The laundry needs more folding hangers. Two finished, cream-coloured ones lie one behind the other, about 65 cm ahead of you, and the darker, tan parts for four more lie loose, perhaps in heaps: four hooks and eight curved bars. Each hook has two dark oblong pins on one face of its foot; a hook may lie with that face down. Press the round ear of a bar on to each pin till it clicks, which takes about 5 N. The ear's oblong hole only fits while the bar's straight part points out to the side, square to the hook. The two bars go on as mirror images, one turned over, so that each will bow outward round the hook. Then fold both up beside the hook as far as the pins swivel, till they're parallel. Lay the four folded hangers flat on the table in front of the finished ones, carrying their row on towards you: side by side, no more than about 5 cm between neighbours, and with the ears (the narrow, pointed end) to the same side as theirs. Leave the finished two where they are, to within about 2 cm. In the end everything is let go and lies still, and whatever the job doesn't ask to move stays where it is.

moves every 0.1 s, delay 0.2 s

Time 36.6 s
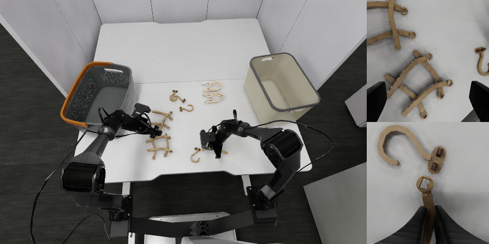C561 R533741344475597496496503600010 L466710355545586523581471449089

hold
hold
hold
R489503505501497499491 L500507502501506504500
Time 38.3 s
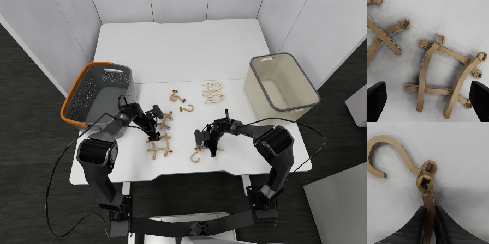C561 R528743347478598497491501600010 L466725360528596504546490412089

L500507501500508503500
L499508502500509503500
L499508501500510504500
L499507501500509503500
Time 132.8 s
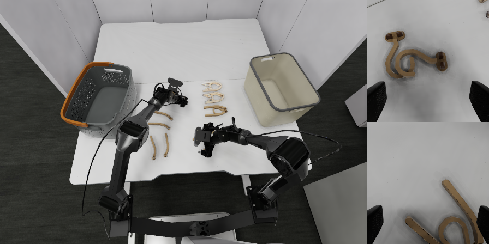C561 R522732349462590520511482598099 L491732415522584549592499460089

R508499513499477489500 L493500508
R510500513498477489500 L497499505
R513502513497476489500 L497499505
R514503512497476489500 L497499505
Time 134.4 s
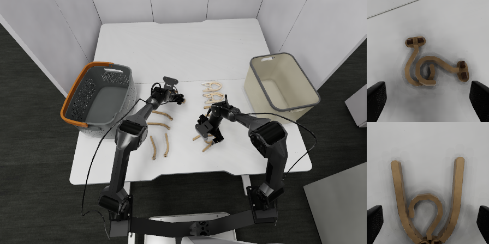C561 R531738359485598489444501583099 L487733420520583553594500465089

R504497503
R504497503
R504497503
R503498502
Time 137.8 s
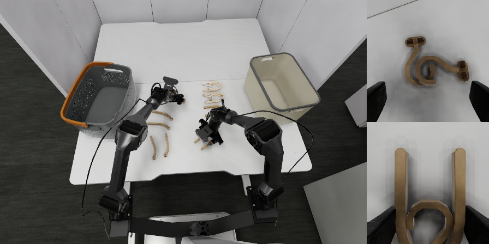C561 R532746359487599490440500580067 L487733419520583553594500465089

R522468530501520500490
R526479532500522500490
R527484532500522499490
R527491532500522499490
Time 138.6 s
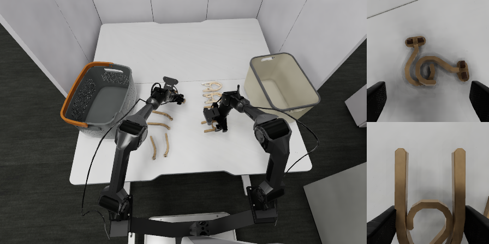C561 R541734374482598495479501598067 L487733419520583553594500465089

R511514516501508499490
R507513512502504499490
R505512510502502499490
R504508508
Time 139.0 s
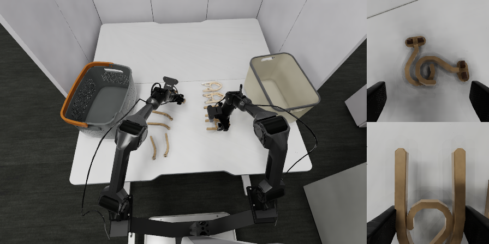C561 R546740378483598495493504600067 L487733419520583553594500465089

R504507505
R505507504
R504508504
R504508504
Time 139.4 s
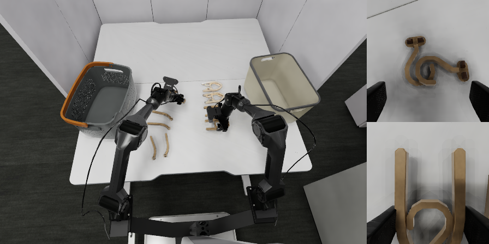C561 R546744379483598496494503600067 L487733419520583553594500465089

R504508504
R504507503
R504504503
R504501503
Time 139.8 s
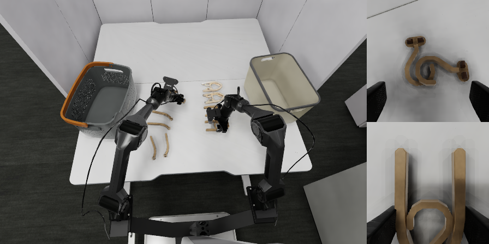C561 R546747379483599496494503600067 L487733419520583553594500465089

R504499504
R504499504
R504499504
R503499503
R502499503
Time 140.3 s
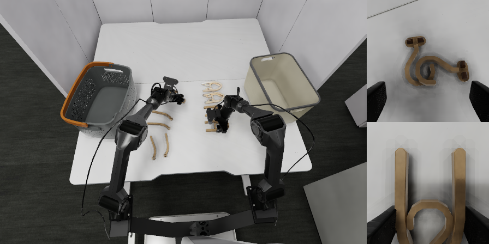C561 R546748379483599496494503600067 L487733419520583553594500465089

R501499502
hold
hold
hold
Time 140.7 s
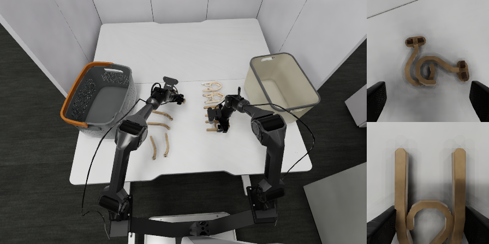C561 R547748380483599496495503600067 L487733419520583553594500465089

hold
R499500500500500500517 L503489490498499499460
R499500500500500500517 L506478480497499498460
R499500500500500500511 L505476480498499498460
L509469475498499497472
L510467471497499497485
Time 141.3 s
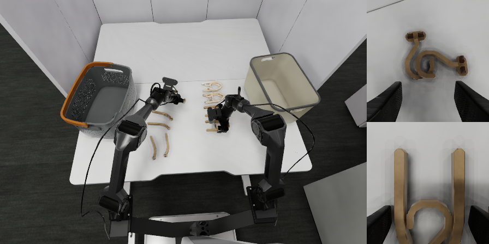C561 R547747380483599497495503600081 L486731417519584551594499466050

L509466466496499496495
R500486500 L506463456495498496500
R500472500 L504460448494497495500
R495466504501504502509 L500465448493496495500
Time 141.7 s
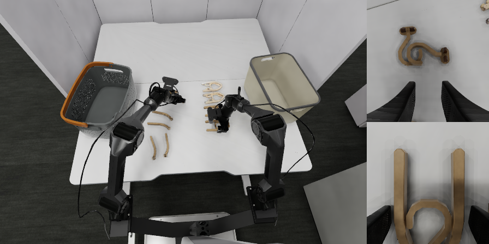C561 R547747381483599497495502600082 L488722408521584549595495468028

R490465509503508503509 L496471452493495495500
R486468512504511504500 L493477455493495496500
R482475513503512505500 L488484456492494497500
R479480513503513507500 L484488457491493497500
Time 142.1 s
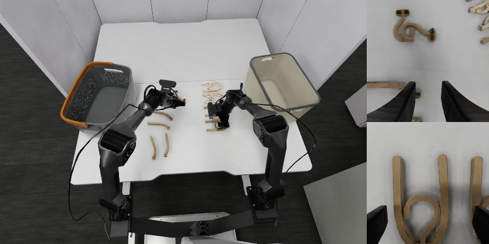C561 R546739383482598500499500600090 L487711393522586546596490473028

R478483514503514508500 L481490458491492497500
R477486515503515508500 L477495460490490497500
R476487517503515509500 L472499463489488498500
R476489517503515509500 L470501466489488498500
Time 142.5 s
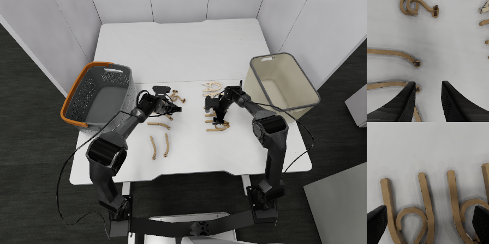C561 R540734388477597506513497599090 L482707380521589540597485481028

R475492517503515509500 L468504468489487499500
R474493518503516510500 L467507470489486499500
R477494517502515509500 L471507474490487499500
R476494518502515510500 L471509475490486499500
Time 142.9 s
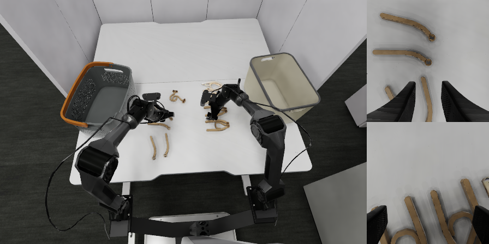C561 R534731394471595513529495596090 L472708369517593533599483496028

R475493519502516511500 L469510474489486499500
R478494516502514510500 L474508478490488499500
R476495517502515511500 L473510477490487499500
R474495519502516512500 L471511475489485500500
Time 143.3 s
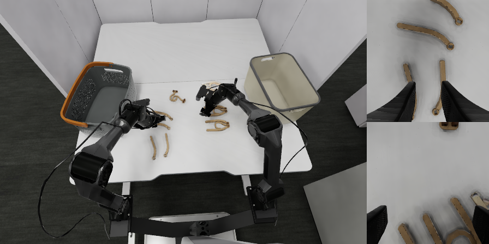C561 R527730399465591521544496590090 L462712362513596525598484513028

R478496516502513510500 L476509479491487500500
R477496517501514511500 L476509477490486499500
R475496519501515513500 L473511475489485499500
R479496516501513511500 L479508479491488499500
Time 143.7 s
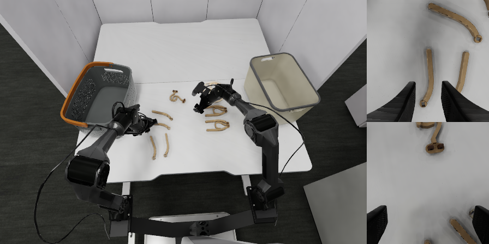C561 R521729405460587528557500582090 L453716355509598517595486529028

R478497517501514512500 L479509476490487499500
R476498518501515513500 L478509475489485499500
R480498515500512511500 L483507478491488499500
R481498514500511511500 L484507478491488499500
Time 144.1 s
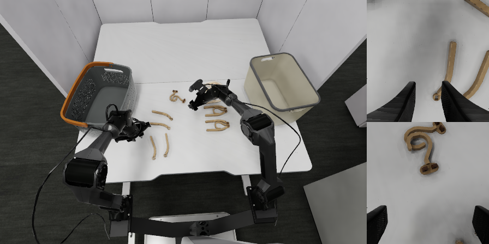C561 R514730410456583535569506573090 L445719349508599509589489544028

R482498513500511511500 L486506478492489499500
R482498514501511511500 L487506478492489499500
R484498511501509509500 L490504482493491499500
R486499509500508508500 L496501488495495499500
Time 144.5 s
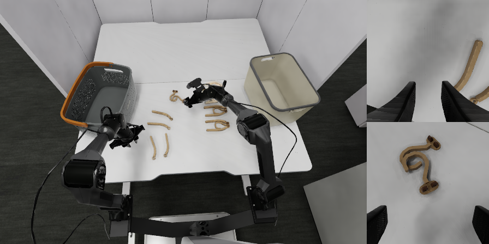C561 R509731414453578540576514563090 L439722343507600502582493556028

R488499509500507508500 L499499493497497499500
R488499508500506507500 L501498494
R489499508500506507500 L501498495
R489498507501506506500 L502498495
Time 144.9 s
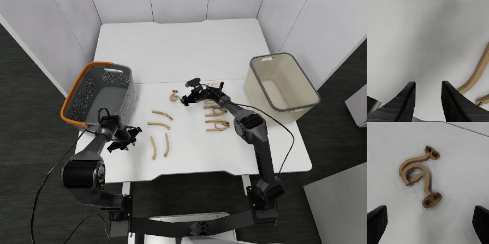C561 R506732417451575544580520557090 L437723341507600499579495561028

R490498507501506506500 L502498495
R490499507501505506500 L502498496
R492497505500504505500 L501499497
R494496503500502504500
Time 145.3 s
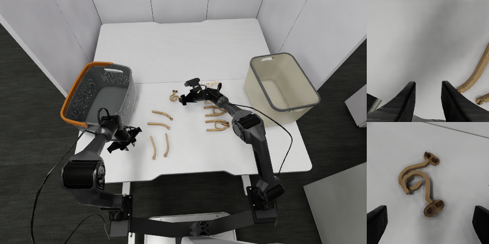C561 R503733419450573546582523552090 L438723340507600498579496562028

R496495501
R496495501
R497496501
R497496501
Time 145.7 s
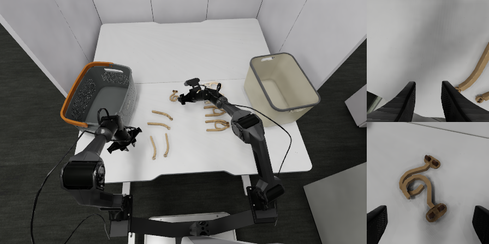C561 R502734420449572547582526550090 L438723340508600497578496562028

R497496501
R498497501
R499498500
hold
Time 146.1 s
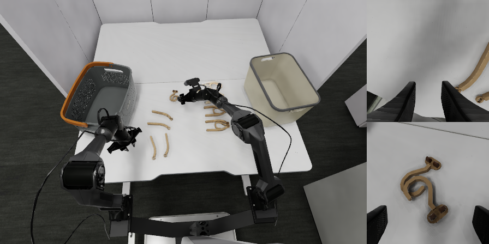C561 R502733420448571547582527550090 L438723339508600497578496562028

hold
hold
hold
R496503503500500500460
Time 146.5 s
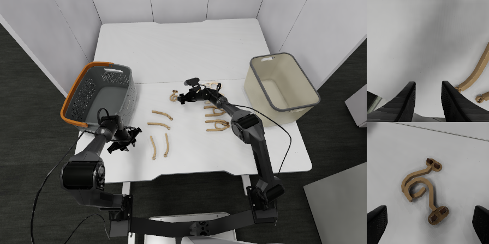C561 R502733420448571548582527550090 L438723339508600497578496562028

R493506507500500500460
R490508510500500501460
R489511510499499501463
R489516510499499500476
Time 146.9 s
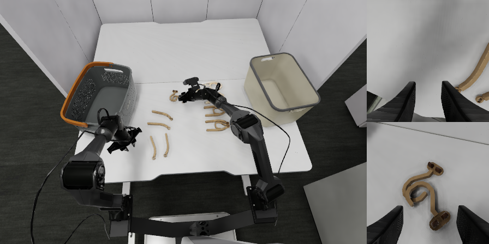C561 R499733423447569549582527550044 L438723339508600497578496562028

R489519510498498500491
R490524508
R491528506
R494527504
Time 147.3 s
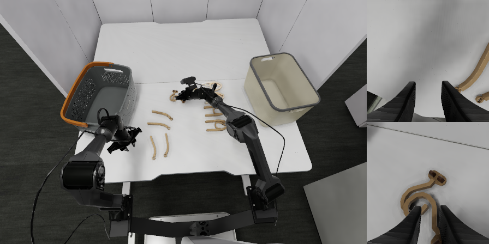C561 R496737426445568549581529551020 L438723339508600497578496562028

R495524502
R497517501
R498511501
R500507500
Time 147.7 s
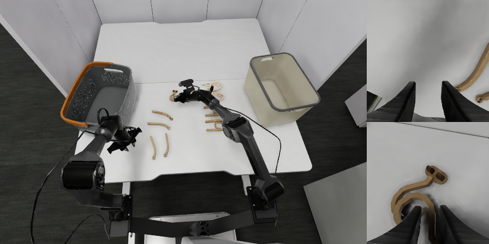C561 R493744428445569548581529551020 L438723339508600497578496562028

R500506499
R501505498
R501505498
R501505497
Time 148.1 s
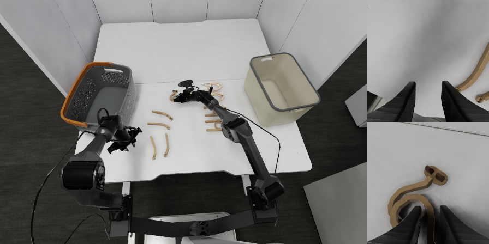C561 R493745429445568548581529551020 L438723339508600497578496562028

R501505497
R501505498499500499480
R501504498499500499480
R500503498499500499494
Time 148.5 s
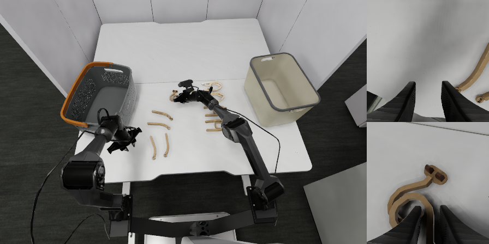C561 R493746428445569548581529551013 L438723339508600497578496562028

R500503499499500499495
R500502499500500500495
R500502499500500500495
R500503499
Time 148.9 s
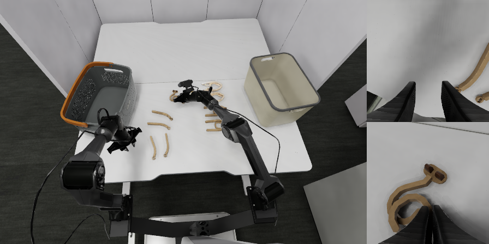C561 R493746428446569548581528551006 L438723339508600497578496562028

R501503499
R501487499
R500473499
R500458491500500499495
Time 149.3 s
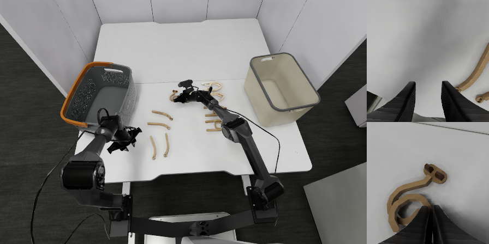C561 R493746428446569548581528551006 L438723339508600497578496562028

R500444484502501498495
R499447475505502497495
R498457468506502496495
R499470464507501496495
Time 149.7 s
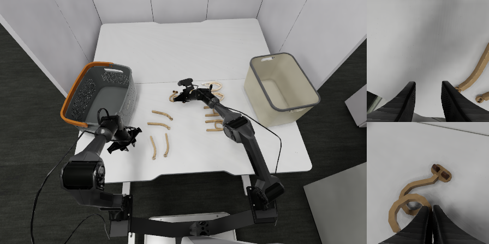C561 R494738423448572545582527551006 L438723339508600497578496562028

R499479476506501498495
R500481476507500499495
R501481474508500499495
R502481467509499498495
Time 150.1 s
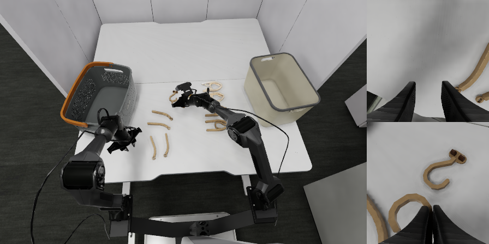C561 R494732411453574547583520552006 L438723339508600497578496562028

R499481477508499499495
R498484476508498501495
R499486473508497501495
R500489467509495501495
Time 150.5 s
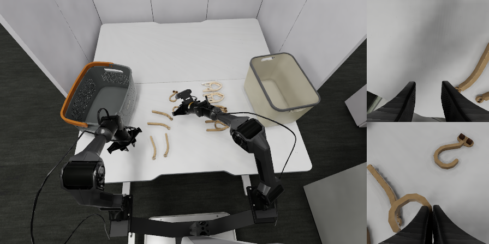C561 R495731399455574549583514554006 L438723339508600497578496562028

R498488476507496502495
R497490476507496503495
R498493473507495503495
R499496467507494503495
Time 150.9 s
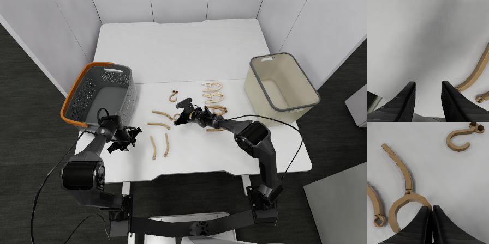C561 R496732388454573550580510559006 L438723339508600497578496562028

R497494477507495503495
R497497478506495503495
R498500476506495504495
R498503473505494505495
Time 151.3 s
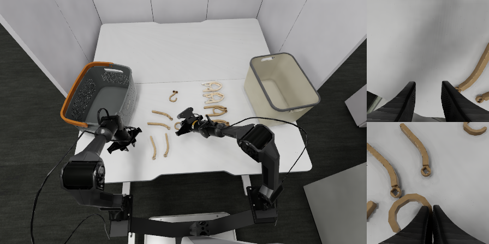C561 R497735377450571549576508565006 L438723339508600497578496562028

R497499480505495504495
R496501489504496505495
R495502495504497504495
R495504497504498504495
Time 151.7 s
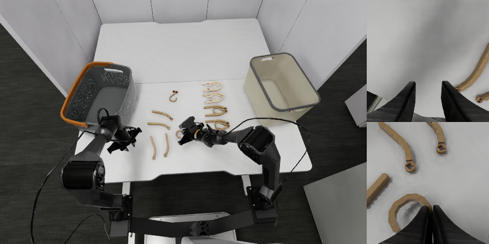C561 R499740368447570548572507569006 L438723339508600497578496562028

R496508497503499503495
R497508499502499503495
R497506502502500502495
R497504504502500503495
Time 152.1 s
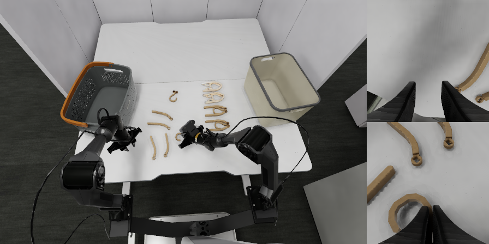C561 R498743365444568548570507571006 L438723339508600497578496562028

R497504504
R497504504
R498504504
R499503503
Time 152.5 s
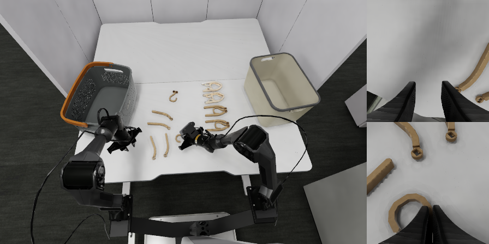C561 R498746365444567548569507572006 L438723339508600497578496562028

R499503502
R500503501
R500503501
R501503501
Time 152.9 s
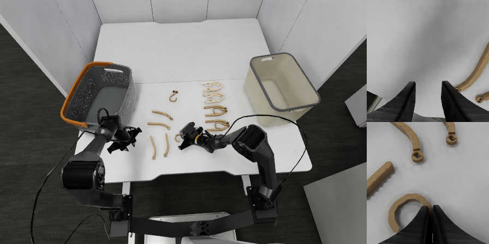C561 R497746366442566549569507572006 L438723339508600497578496562028

R501503502
R501503501
R500502500
R500502500
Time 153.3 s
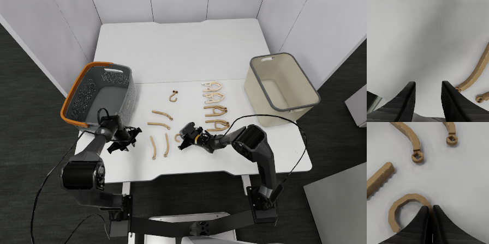C561 R497746366442565549569508572006 L438723339508600497578496562028

R501502500
hold
hold
hold
R500501500499501499521
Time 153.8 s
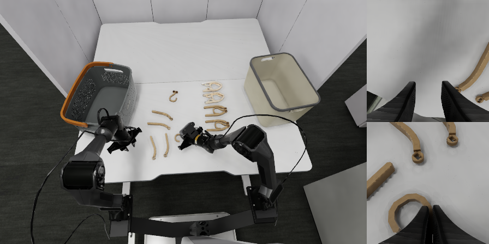C561 R497746366442565549569508572006 L438723339508600497578496562028

R500501500499501499521
R500500500499501499515
hold
R502500500
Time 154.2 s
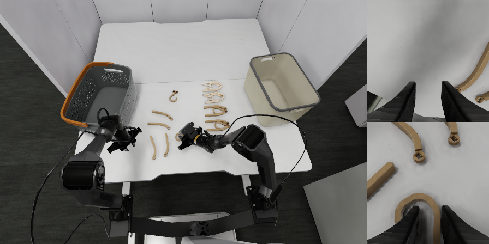C561 R497746366442565548569507572025 L438723339508600497578496562028

R502500500
hold
hold
hold
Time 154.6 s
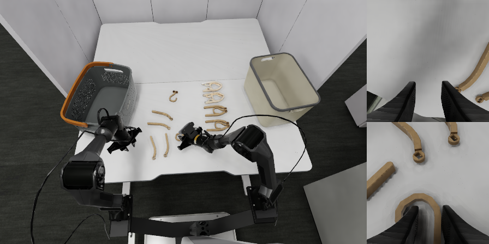C561 R497746366442566549569507572025 L438723339508600497578496562028

R501486500
R501471500
R495461500504494497500
R488453502510489496500
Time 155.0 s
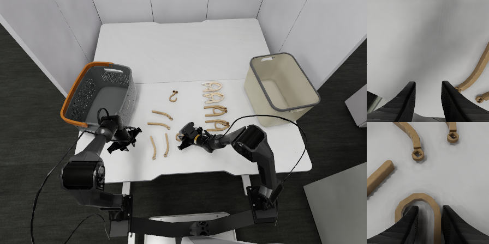C561 R498746364445570547570507571026 L438723339508600497578496562028

R482458504513484493500
R479464504515481491500
R477471501515480490500
R477474500515479489500
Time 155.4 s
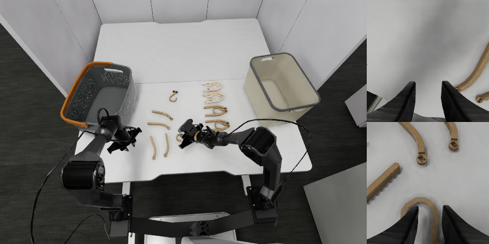C561 R498739364447572544564499577026 L438723339508600497578496562028

R478475499515479489500
R479474500514480490500
R479475500514480490500
R479475500514479490500
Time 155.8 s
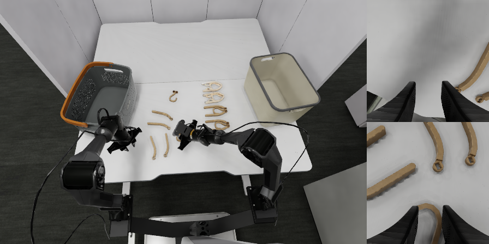C561 R494737363450577540544483588026 L438723339508600497578496562028

R480477499513479490500
R480479498512478490500
R481481497511479491500
R481483497511479491500
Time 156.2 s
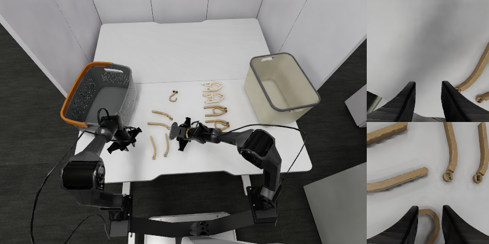C561 R491734361454581537520469593026 L438723339508600497578496562028

R482486497510479490500
R483487497510480490500
R484487497510479490500
R484488496509479490500
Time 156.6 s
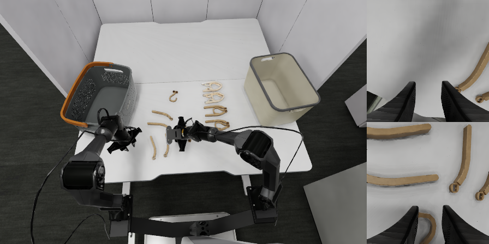C561 R488733359458585532494462592026 L438723339508600497578496562028

R484488496509478490500
R484489496509478490500
R485490496508478490500
R485491496508478490500
